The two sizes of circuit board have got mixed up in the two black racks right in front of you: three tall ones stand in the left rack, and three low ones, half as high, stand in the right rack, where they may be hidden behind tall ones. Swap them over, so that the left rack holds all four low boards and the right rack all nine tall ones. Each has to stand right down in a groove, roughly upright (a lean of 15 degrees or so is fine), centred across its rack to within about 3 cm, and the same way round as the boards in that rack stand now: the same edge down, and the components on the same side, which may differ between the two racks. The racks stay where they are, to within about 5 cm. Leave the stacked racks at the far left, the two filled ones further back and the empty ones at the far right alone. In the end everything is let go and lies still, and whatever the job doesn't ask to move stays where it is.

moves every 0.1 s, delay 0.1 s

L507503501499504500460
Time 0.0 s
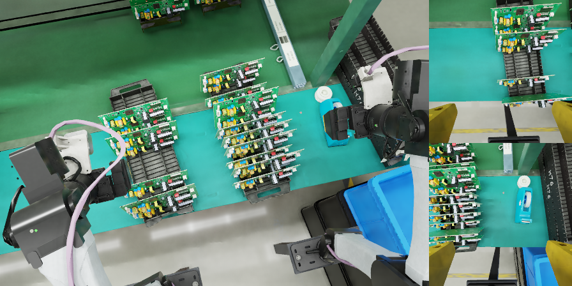C572 R579662320489588546597500523094 L445664287492589545597498523095

L513506501499508501460
L527514502497518501460
L538519502497525502460
L551523503497534502466
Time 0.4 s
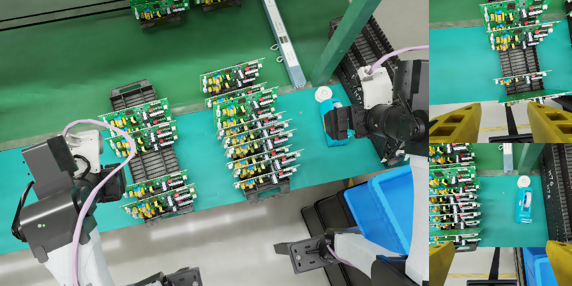C572 R579662320489588546597500523094 L450667288496590542599499513036

L558524505498539502485
L562526506499542501500
L563527506500544500500
L564528506502544498500
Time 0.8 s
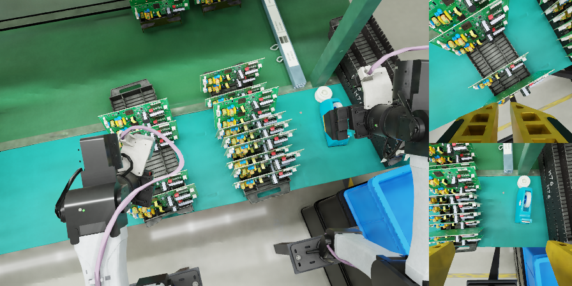C572 R579662320489588546597500523094 L469677289509593536596501473011

L564528506503544498500
L565530506503544497500
L565531507504545496500
L563536508504543496500
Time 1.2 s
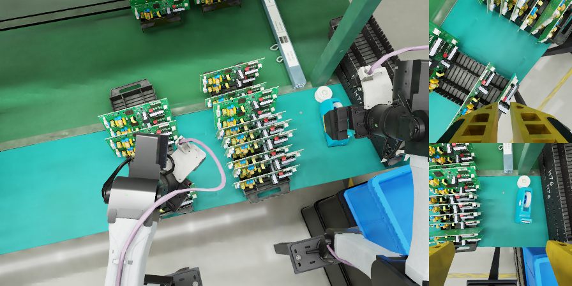C572 R579662320489588546597500523094 L488687289524593527574500433011

L562537508505542495500
L555536508505536495500
L548534508505530494500
L536528507505521494500
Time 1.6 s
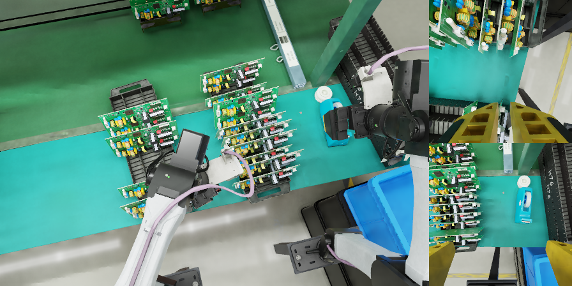C572 R579662320489588546597500523094 L506700291533593516542500409011

L528523506504515494500
L520517505503509495500
L515514503502506496500
L512513501500504496500
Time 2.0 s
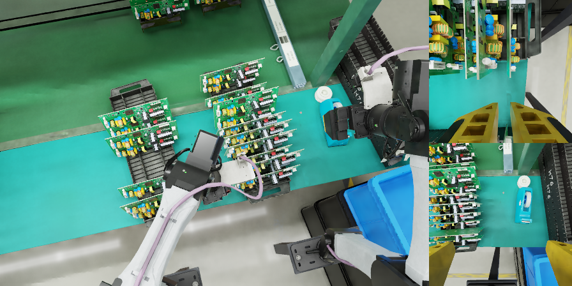C572 R579662320489588546597500523094 L512707292537592514529503404011

L511513499499503496500
L511514499498502497500
L511514497498502497500
L510510497498502497500
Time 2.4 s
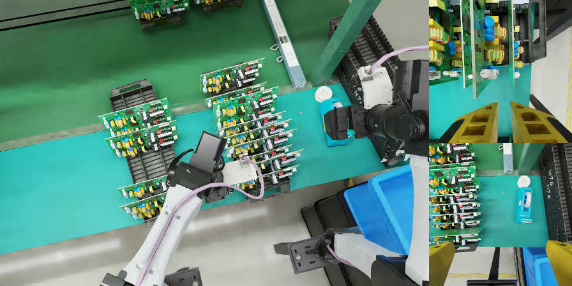C572 R579662320489588546597500523094 L514711294538591515528505404011

L507506496498501497500
L506504496498501497500
L505504495497501497500
L504504494497501498500
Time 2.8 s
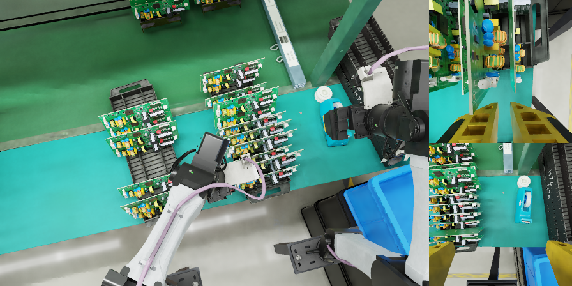C572 R579662320489588546597500523094 L515713295539591516527506404011

L504503494497501498500
L504503494497501498500
L503502495497501498500
L502501497
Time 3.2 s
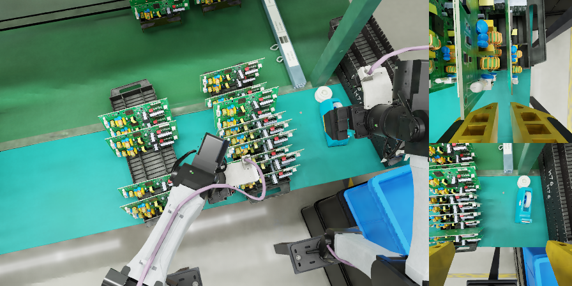C572 R579662320489588546597500523094 L516713294540591515526504404011

L501501498
hold
hold
hold
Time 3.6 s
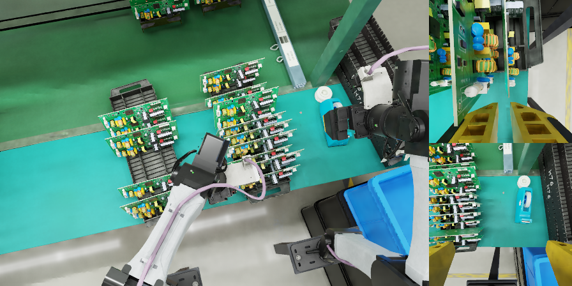C572 R579662320489588546597500523094 L517713293541590513526502403011

L502502498501499498500
L504504497502498497500
L505503498502498496500
L506499502504498496500
L507495507506499496500
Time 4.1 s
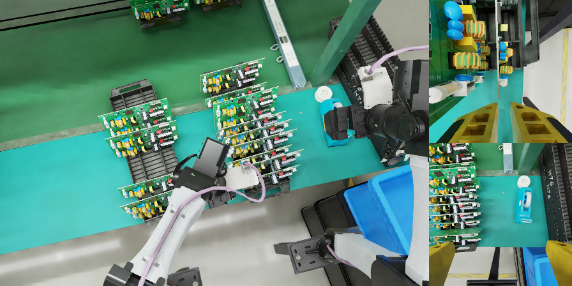C572 R579662320489588546597500523094 L517717291541590511527499404011

L506496507506499497500
L506497506505500498500
L505499506505500498500
L504498506504500498500
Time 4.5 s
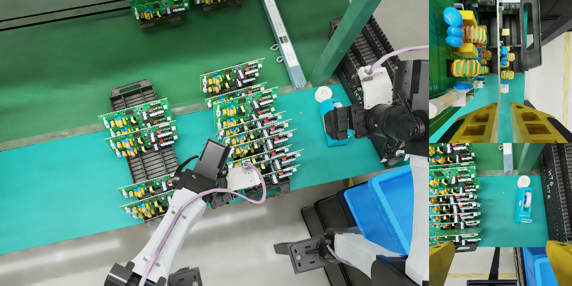C572 R579662320489588546597500523094 L518718291543589513528500404011

L502498505503500499500
L502496505503500499500
L502496505503500499500
L502496505503500499500
L502496504503500499500
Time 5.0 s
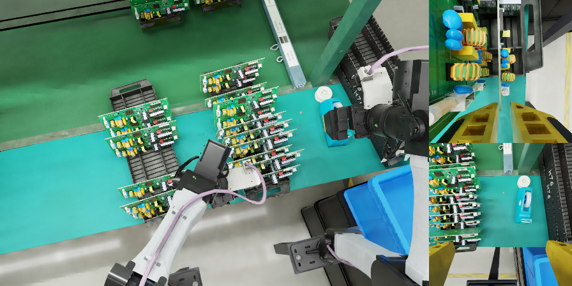C572 R579662320489588546597500523094 L518718292543589514528501404011

L501497504
L501497503
L500498501
L500498501
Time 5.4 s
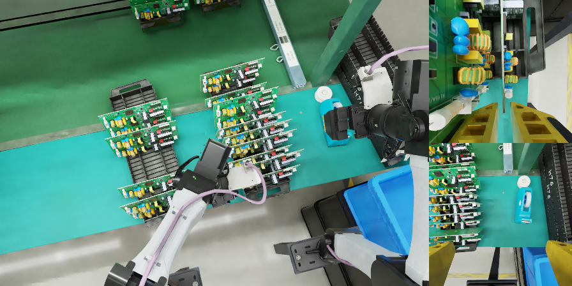C572 R579662320489588546597500523094 L519718292544589515528502404011

hold
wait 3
L500499500501500500488
L500499500500500500489
hold
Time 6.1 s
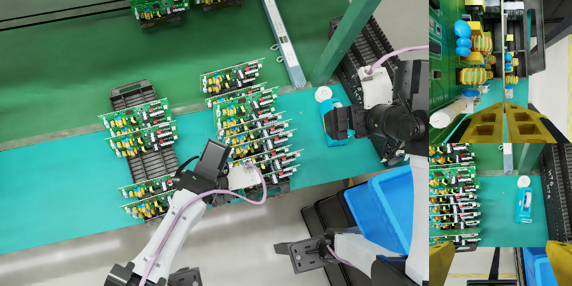C572 R579662320489588546597500523094 L519718293544588516528503404002

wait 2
L497500499500500502499
L495499498499500503499
L490499497498500505499
L485499496498499508499
L481499494497499511499
L478499492496499512499
L477501492496499513499
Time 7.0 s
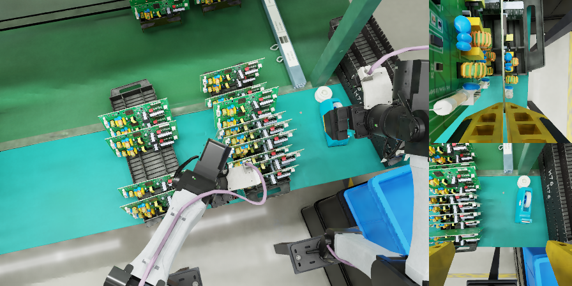C572 R579662320489588546597500523094 L518717292542590515528504404002

L476503492495499513499
L479504493496499511499
L481505494496499510499
L483506494496499509514
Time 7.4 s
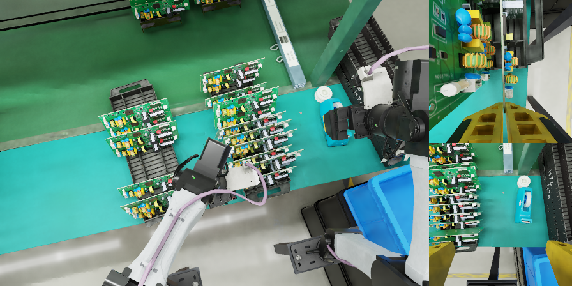C572 R579662320489588546597500523094 L516716292538591515527504404002

L483506494496499508512
L485505495496499507508
L489503499498499505500
L493502500499499503500
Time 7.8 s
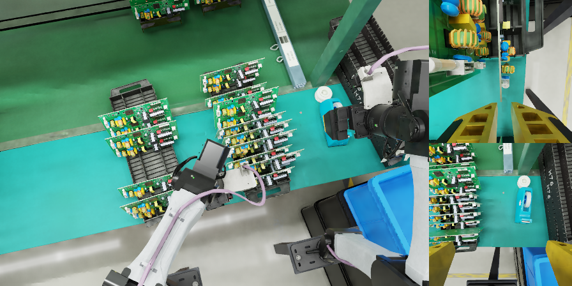C572 R579662320489588546597500523094 L512717290533594512527503404013

L497501501
L501497503
L504494503501500498500
L509493504502500494500
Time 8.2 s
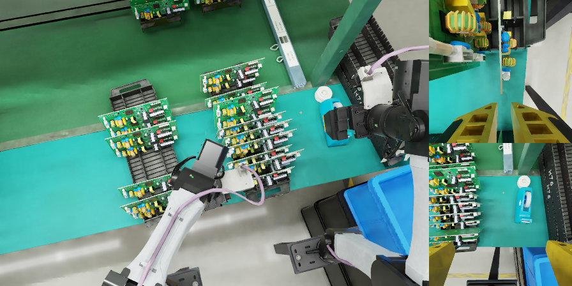C572 R579662320489588546597500523094 L511717289530595512528503404013

L513495503503501491500
L513496503503501491500
L515496503504501488500
L515498502504501487500
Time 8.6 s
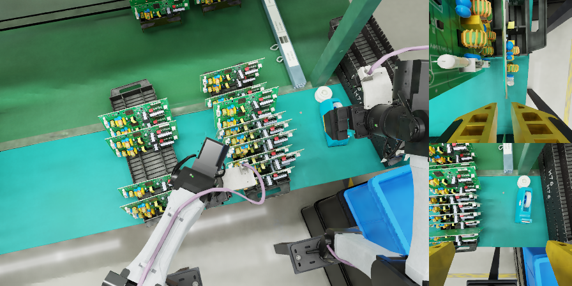C572 R579662320489588546597500523094 L513716291533593514527505404013

L516499501505501485500
L515498501504501487500
L515498502504501487500
L516498504505500487500
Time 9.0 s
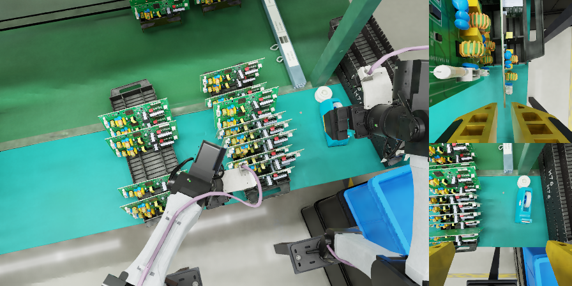C572 R579662320489588546597500523094 L515716291541590516527505404013

L514499502504500488500
L511498501503500490500
L510496502502500492500
L508496501501500493500
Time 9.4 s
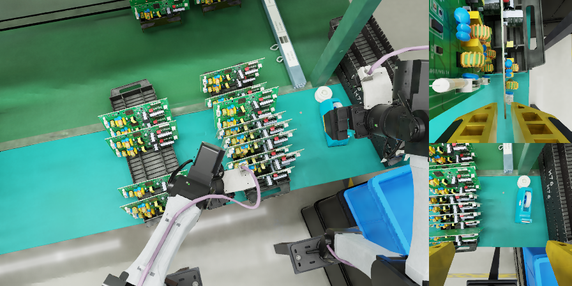C572 R579662320489588546597500523094 L517717292546587519527506404013

L507497499501500494500
L507497499501500494500
L505498498500500496500
L504498499
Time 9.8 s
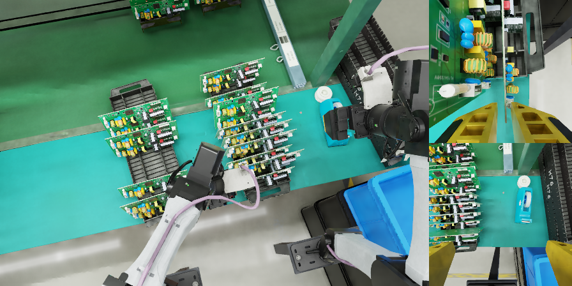C572 R579662320489588546597500523094 L518716292549585520528506404013

L502499500
hold
hold
hold
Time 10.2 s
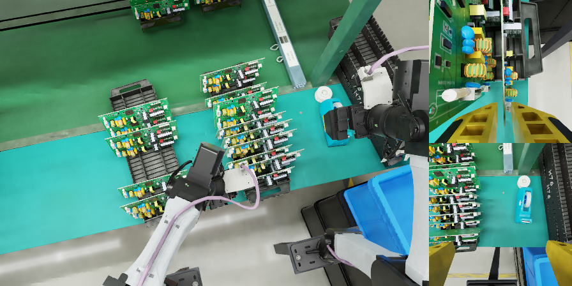C572 R579662320489588546597500523094 L519716292551584520528505404013

hold
L497500499500500503500
L494500498500499505500
L493500498500499505500
L491502498498499510500
L489504498497499514500
L490505499496499517500
L491508500496499518500
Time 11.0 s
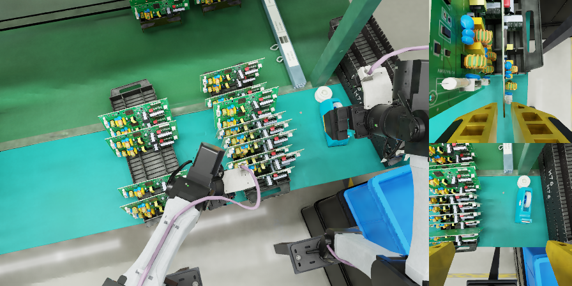C572 R579662320489588546597500523094 L517716292546587519529506404013

L492510498496499514500
L491508498497498510500
L492505499498499507487
L495504500498499506487
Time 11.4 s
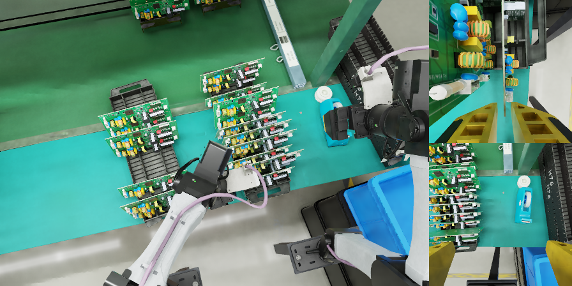C572 R579662320489588546597500523094 L516717291538591517528507404008

L496503500499499505500
L496503500499499505500
L496504500499499505500
L496504500499499504500
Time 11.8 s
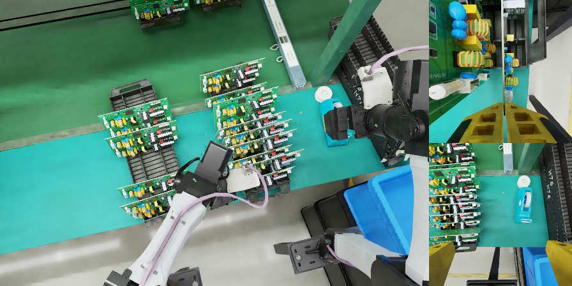C572 R579662320489588546597500523094 L516717291537592517528506404002

L495504499499499503499
L493503499
L490503498
L488503497
L487503495
L484503494
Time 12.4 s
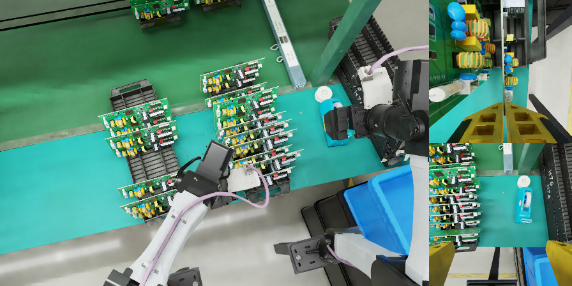C572 R579662320489588546597500523094 L516717291536592516528506404002

L482503494
L482503493
L485502494
L488502495
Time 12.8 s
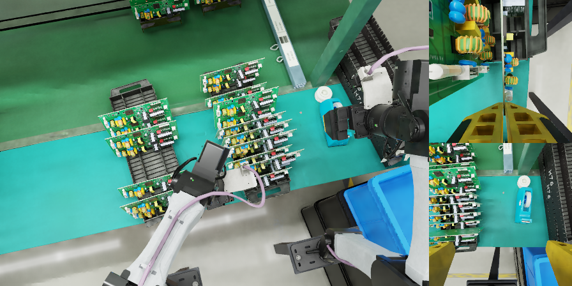C572 R579662320489588546597500523094 L513717291535592516527506404002

L490502495
L491502496
L491502495
L500500500500500500499
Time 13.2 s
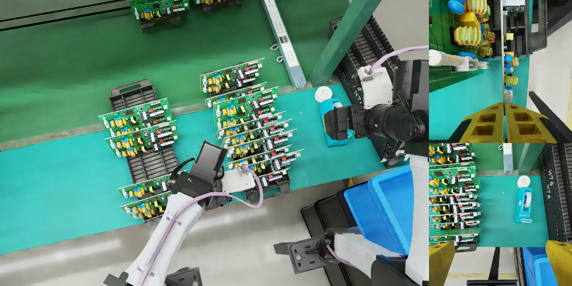C572 R579662320489588546597500523094 L513717291535592516527506404002

L500500500
hold
hold
L501500501500500500514
L501500501500500500511
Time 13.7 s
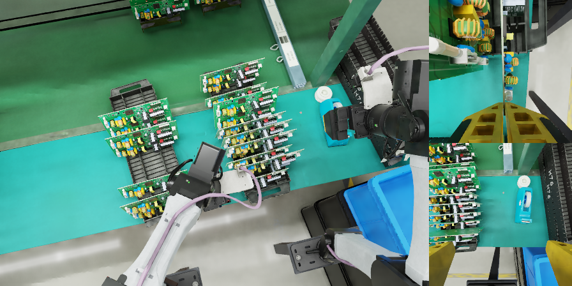C572 R579662320489588546597500523094 L511717290534593516528507404003

L501500501500500500507
L505499500
L505498501
L505499501
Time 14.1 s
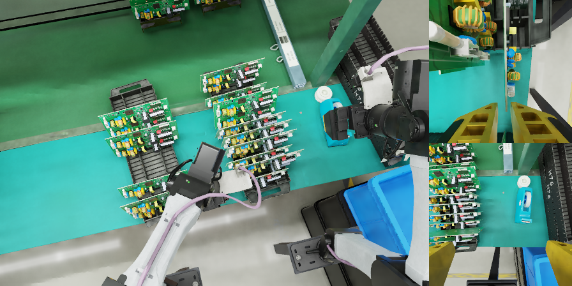C572 R579662320489588546597500523094 L510717290532593517529507404012

L505496501
L505493501501500499500
L505490501
L506487501
L508486503502500497500
L511488503502501496500
L515490504503501492500
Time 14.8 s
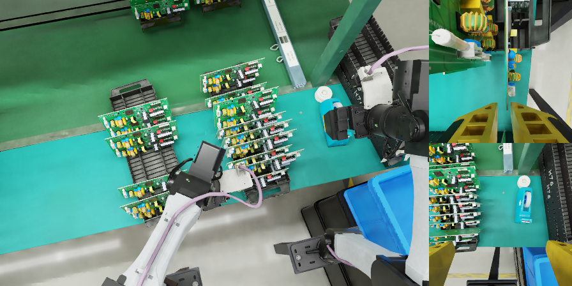C572 R579662320489588546597500523094 L511716290532593517530507405012

L519491505505502488500
L522493507506502485500
L521496506506502485500
L518495505505502487500
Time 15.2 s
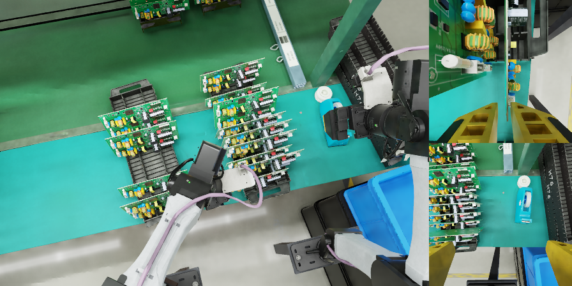C572 R579662320489588546597500523094 L514716291538591518530506405012

L516494506506502488500
L515495506506502489500
L513497504505502491500
L511497504504501493500
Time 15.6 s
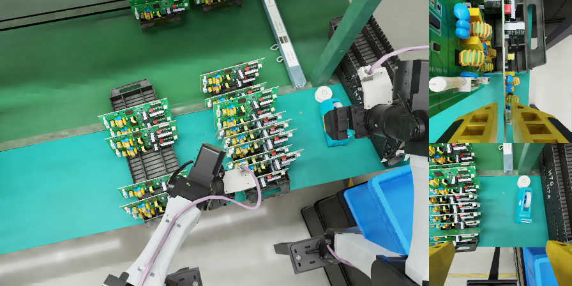C572 R579662320489588546597500523094 L517718292545587519529506404012

L509498505504501494500
L508498504503501495500
L507498502502501496500
L506497502502501496500
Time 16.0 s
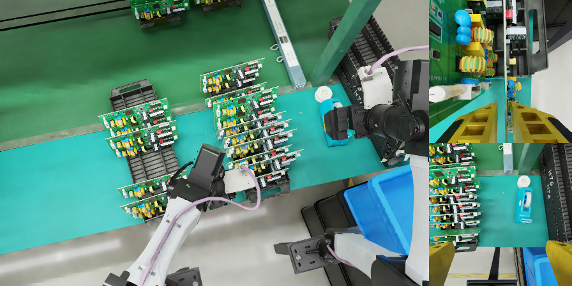C572 R579662320489588546597500523094 L518718293548585521529507405012

L506498501501501496500
L505498501501501497500
L505498500501501497500
L504499500
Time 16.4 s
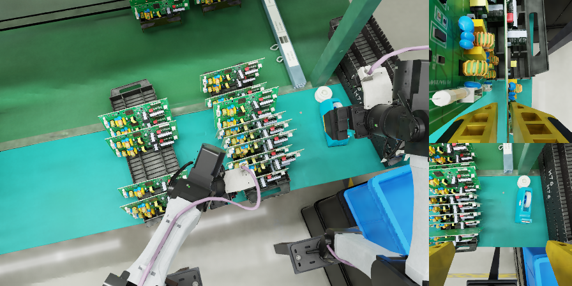C572 R579662320489588546597500523094 L518718293549585522529508405012

L503499500
L502499500
L501498500
hold
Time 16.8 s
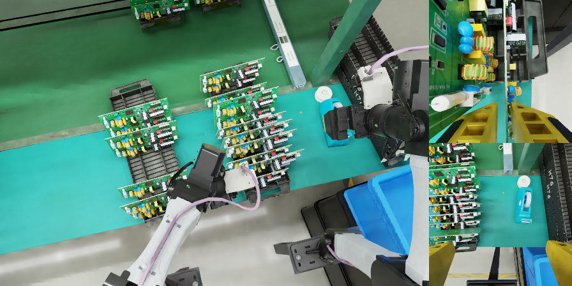C572 R579662320489588546597500523094 L519718293551584522529507404012

hold
hold
L500499500500500500488
L500499500500500500488
hold
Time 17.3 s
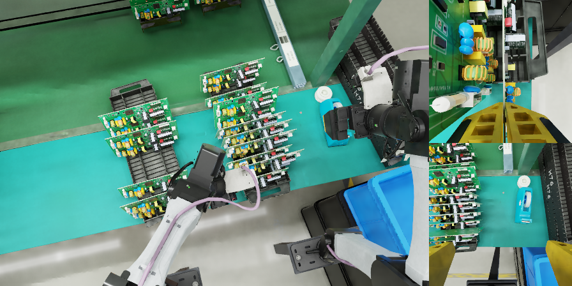C572 R579662320489588546597500523094 L519718293551583522529507404002

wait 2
L501498499503500501499
L502497497505500502499
L501496497508499503499
L502495497509499503499
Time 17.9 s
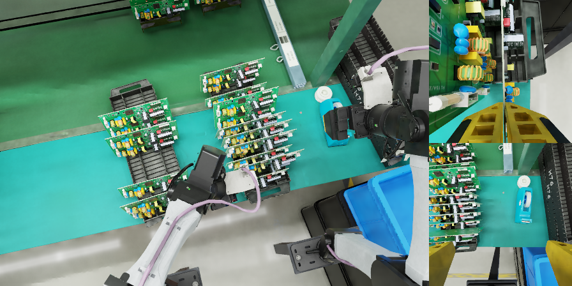C572 R579662320489588546597500523094 L519718292550583523528509404002

L502493496508499502499
L502490495507499502499
L503487493503499500499
L503484490499499499499
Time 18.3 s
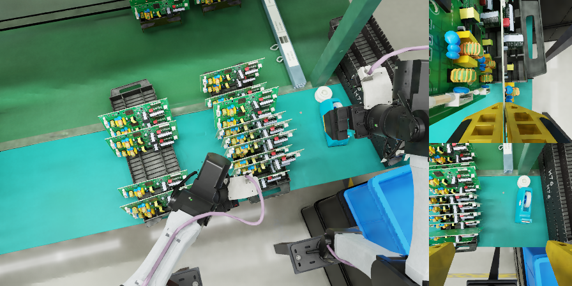C572 R579662320489588546597500523094 L520717291548583529527518405002

L503480488496499497499
L503475485493499496499
L503469483491499494499
L503467483490500494499
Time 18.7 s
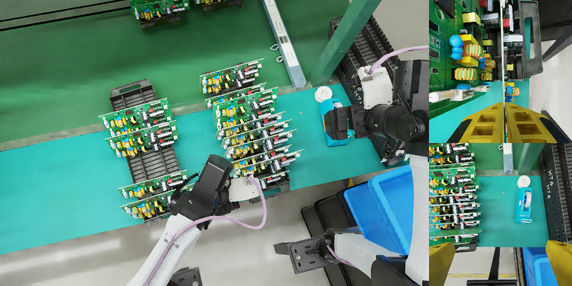C572 R579662320489588546597500523094 L520713289546584529528517406002

L501468485489501494499
L499466486489502495499
L492459486489502494499
L486453486489503494499
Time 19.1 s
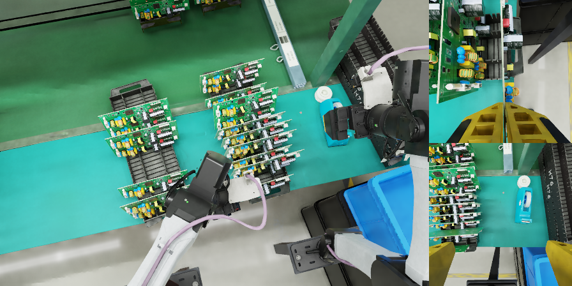C572 R579662320489588546597500523094 L520706286549584522528508404002

L472447488489503494499
L462443488489503494499
L449450492491502495499
L442460494491503495499
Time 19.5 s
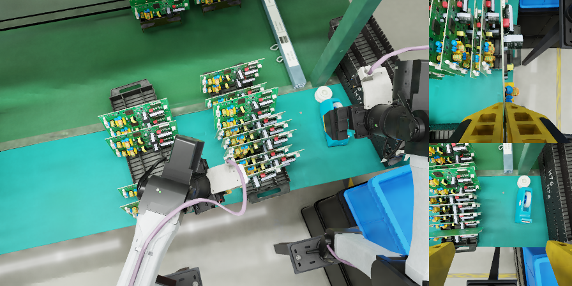C572 R579662320489588546597500523094 L508688287553583518533500406002

L437476498493504496499
L436485502496505496499
L437498505501507496499
L438505509504508495499
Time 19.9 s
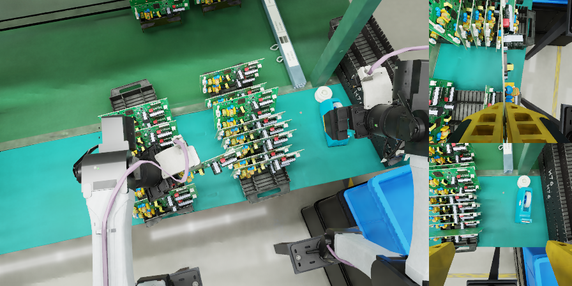C572 R579662320489588546597500523094 L487680292551584519539496408002

L440517512505509495499
L441524516507510495499
L445534517507510495499
L448540517508509495499
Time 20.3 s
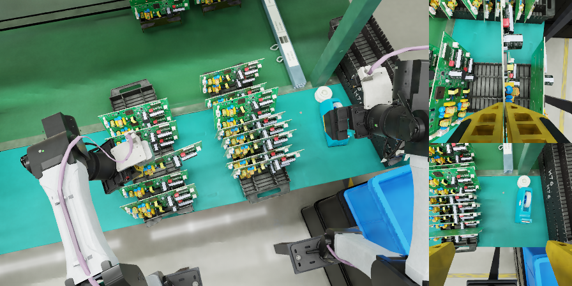C572 R579662320489588546597500523094 L460689298552583520538498408002

L459543515507507496499
L468543513507505496499
L483534509506504497499
L495529504503503496499
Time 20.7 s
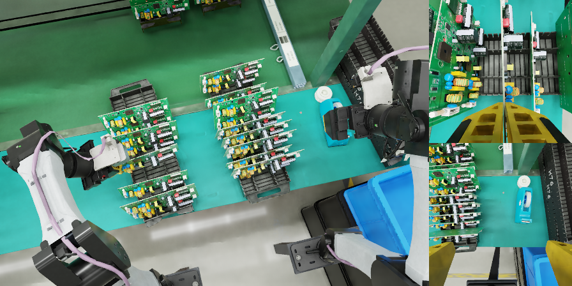C572 R579662320489588546597500523094 L445704302553582521534501406002

L503522501502502495499
L505519500501501495499
L505513499500501494499
L505507499500501494499
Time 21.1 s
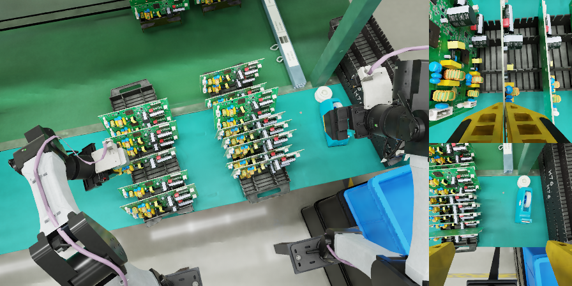C572 R579662320489588546597500523094 L443711303553582522532504405002

L506503498499500494499
L507501497499500493499
L508500496498500493499
L508500495498500493499
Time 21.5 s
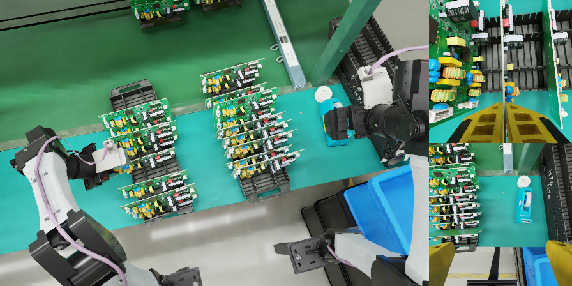C572 R579662320489588546597500523094 L443712304552582522532506405002

L507500495498500493499
L506499495498500494499
L505499496498500496499
L503499497
